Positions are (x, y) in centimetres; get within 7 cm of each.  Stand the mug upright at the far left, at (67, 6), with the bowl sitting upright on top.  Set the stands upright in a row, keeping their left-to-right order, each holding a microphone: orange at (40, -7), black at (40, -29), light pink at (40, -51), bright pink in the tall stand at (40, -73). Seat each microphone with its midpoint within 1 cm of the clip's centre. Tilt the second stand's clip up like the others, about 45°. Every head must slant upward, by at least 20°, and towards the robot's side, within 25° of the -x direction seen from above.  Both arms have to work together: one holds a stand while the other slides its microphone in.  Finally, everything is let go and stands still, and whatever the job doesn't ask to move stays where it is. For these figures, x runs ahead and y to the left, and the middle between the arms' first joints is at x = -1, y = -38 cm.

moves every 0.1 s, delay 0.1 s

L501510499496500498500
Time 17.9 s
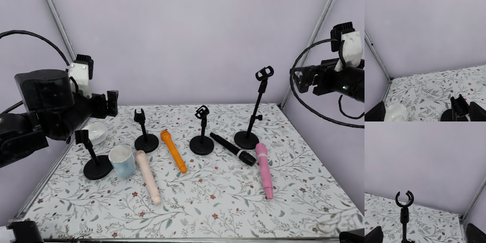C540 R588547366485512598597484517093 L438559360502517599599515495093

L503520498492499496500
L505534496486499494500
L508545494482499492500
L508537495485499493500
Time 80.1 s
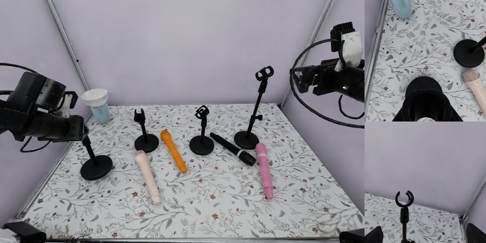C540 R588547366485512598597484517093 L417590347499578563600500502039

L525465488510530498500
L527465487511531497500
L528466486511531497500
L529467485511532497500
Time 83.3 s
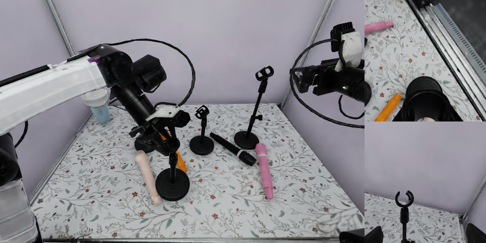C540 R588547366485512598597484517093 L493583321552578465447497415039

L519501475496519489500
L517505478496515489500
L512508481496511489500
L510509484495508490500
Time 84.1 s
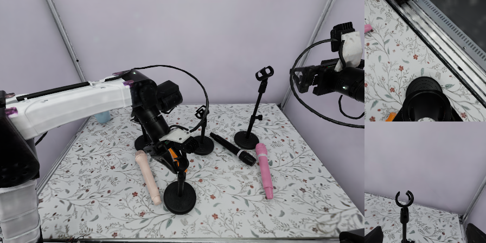C540 R588547366485512598597484517093 L498597317547576455433497425039

L503490485496504492500
L501492485497504494500
L499495486497504495500
L499496486496504496500
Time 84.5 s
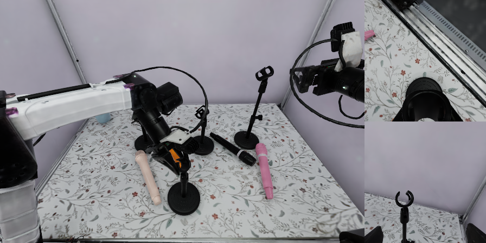C540 R588547366485512598597484517093 L499598317549574454433499426039

L498497486496503497500
L497499486496503498500
L497499486496503499500
L496498486496503499500
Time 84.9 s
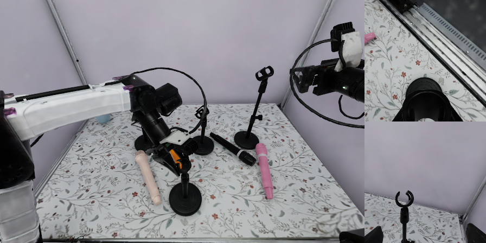C540 R588547366485512598597484517093 L499598316551573454432500426039

L496498487496503500532
L496498487496503500532
L496497487496503500523
L497497487496503500500
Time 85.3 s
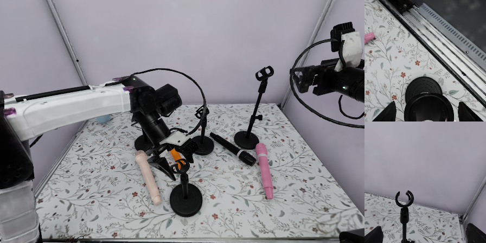C540 R588547366485512598597484517093 L499598316550573454432500426069

L497496488497503500500
L497495490497502499500
L498494493
L498494496
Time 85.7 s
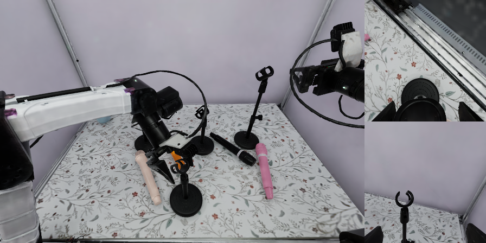C540 R588547366485512598597484517093 L499599314548572451431498428070

L499493498
L500494500
L500496501
hold
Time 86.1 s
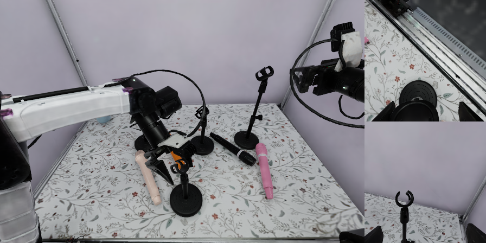C540 R588547366485512598597484517093 L498597312549571450430498428070

L500501502
L500501502
L500501502
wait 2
R495504501497501499500 L494496502500501501500
R489508502495502498500 L488491504499501502500
R476513504491501497500 L485484509
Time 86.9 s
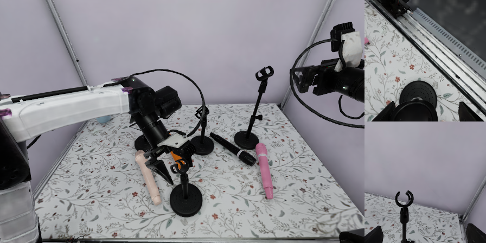C540 R588547366485513598597484517093 L498597312549571449430498429070

R466515506489500496500 L485479516500499501500
R461514506488499496500 L489480514499497502500
R462514505488499497500 L494487508498495503500
R464513504488500498500 L498492504497494505500
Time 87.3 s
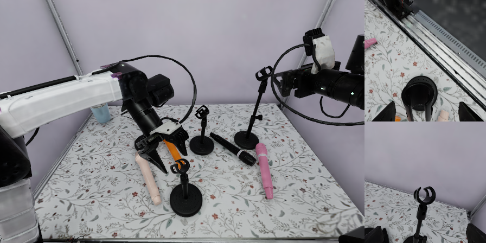C540 R575552368481523595595481523093 L494589316551571452431501428070

R463513504488499498500 L504492502498491505500
R462512504489498498500 L509487501499487505500
R460513504489497498500 L512486500500484506500
R472511502491498499500 L511487501502486504500
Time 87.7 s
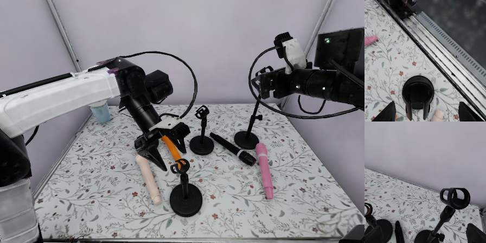C540 R562556369477534591593481530093 L494587316552571452436495423070

R472511503491498499491 L517485502504485502500
R470511505491498498491 L523485504506482500500
R462511507490497498494 L529486504507480500500
R458516507489496498490 L534490503507478499500
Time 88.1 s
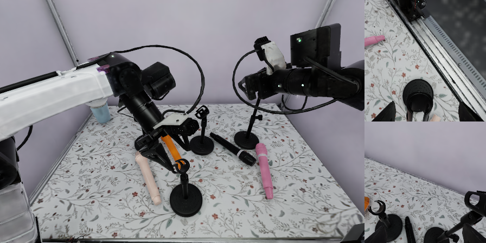C540 R551559371474542587592482536084 L499582313556572459445495417070

R459520507488496498490 L536495505507477498500
R461519506488496498494 L537499508507476498500
R460518505488496499491 L538501509507475497500
R458518502488496499491 L538501509507475495500
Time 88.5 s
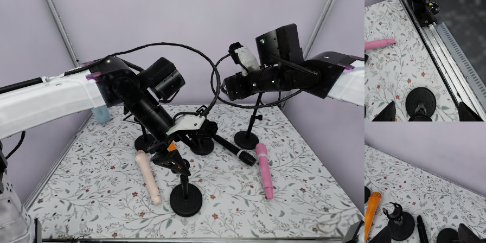C540 R538565375470551581589484543073 L507581310561574471458499409070

R458518500488496499494 L536501508507475494500
R457519497489497499494 L533499506508475492500
R457521496489498500494 L532496506508475491500
R458521494489499500500 L529495505508475490500
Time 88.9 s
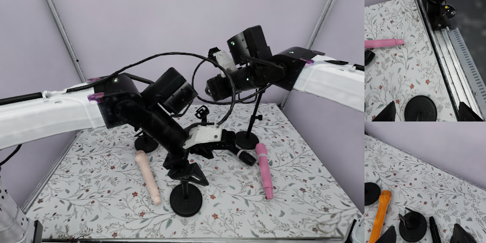C540 R525570377468558575587487548063 L515584306565574483473502404070

R458522494490500500500 L527494505508475489495
R460523493490501500500 L524495504508475488495
R462525492491502500500 L522494504507475488500
R464527493491503500500 L519493504507475486500
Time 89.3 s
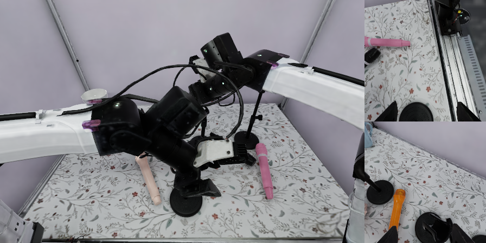C540 R511576377466564569586492551061 L519588302569573497488507401066

R466529493492504500500 L518491505507475485500
R467529494493504501500 L515492505507475485500
R470533493493505500500 L514490506507475484500
R473535493493505500500 L512491507507475483500
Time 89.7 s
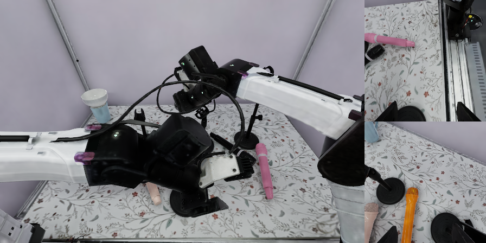C540 R499585375465569564586496551061 L522591297572569510503512401066

R474536493493505500500 L509492508507475483500
R477539493493505501500 L507493509506475482495
R478540495493505503500 L506492509506475481495
R479537495494504504500 L505492510506476481500
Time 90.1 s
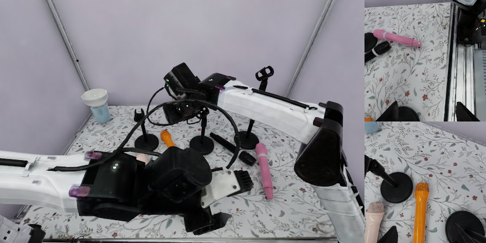C540 R491597374467573559587500549061 L522596294573564524518516403063

R482540497494503504500 L502493510506475480500
R485548496492502504500 L499494510506473479500
R488546495492501503500 L498492511505475480500
R492547496491501502500 L495494512506474479500
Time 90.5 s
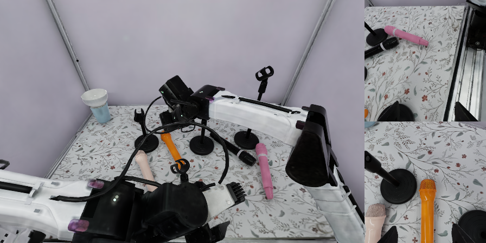C540 R487607374467575557589505546061 L520601293573557537533518407061

R496545498491501503500 L491498513506472477500
R501543500492501502500 L485507514506470477500
R504542501491501501500 L481512514506469477500
R506534504493502501500 L479514518506468477500
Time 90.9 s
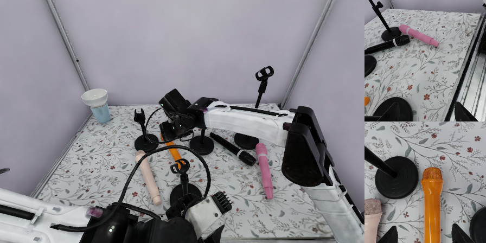C540 R486620372466579550588509546061 L516607292572545554552517416061

R508528506494502501500 L476517520506468477500
R507521504496502500500 L474517522506468477500
R504515501497501500500 L472515523506468477500
R501511499 L473513524507469477500
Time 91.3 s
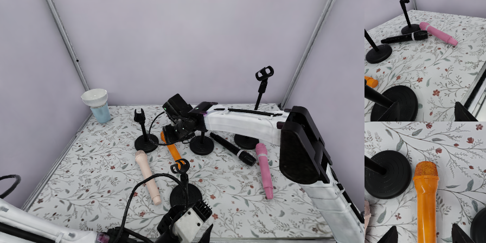C540 R488624374466580549589511544061 L510615295564535568568515428061

R501512498497501499500 L472512524507470479500
R502512498497501499500 L478505519506476482500
R502512498497501499500 L479504517506477484500
R502511498497501499500 L480503516506479485500
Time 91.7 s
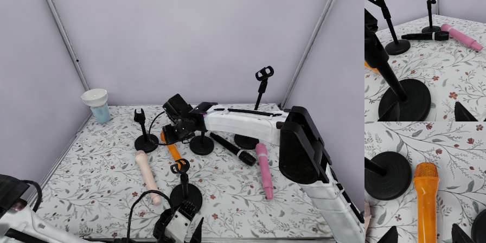C540 R488625374466580549589511543061 L504621300553525581582509443061

R502508498 L481506514505481488500
R502506498 L481508513505483490500
R502503499 L482506513505484490500
R502502499 L482506513506484491500
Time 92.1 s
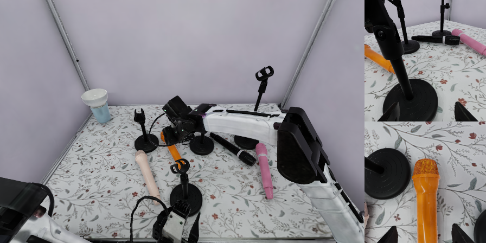C540 R488627374466581548590512543061 L502623302547520586587504452061

R502501499 L484505511505486493500
R502501499 L484505511505487494500
R502501499 L484504510505487494500
L485505511505487494500
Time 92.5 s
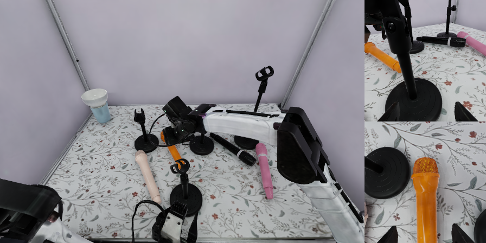C540 R488627374467581548590512543061 L501624303543517589590502456061

L485507511505487495500
L486506511505488495500
L487503510504489495500
L487501510504489495500
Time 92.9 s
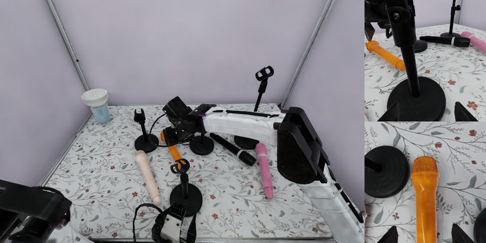C540 R488627373467582547590512542061 L500626304540516590591502459061

L488499509504490496500
L488499508504490496500
L488500508504491497500
L489500508504491497500
